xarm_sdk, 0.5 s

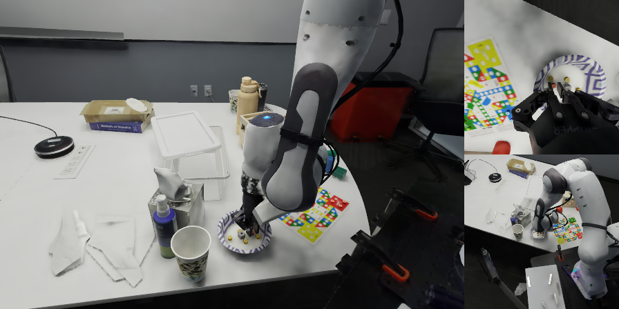R 449 132 21, 0 0 -100, 25 97 0, 19. Camera 167 515 590, 58 -59 -56, -70 -72 4
arm.set_servo_cartesian([448.7, 132.4, 20.7, 179.9, -0.1, 165.2])
arm.set_gripper_position(181)

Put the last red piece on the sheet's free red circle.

arm.set_servo_cartesian([450.1, 132.3, 17.8, 180.0, 0.0, 165.1])
arm.set_gripper_position(180)
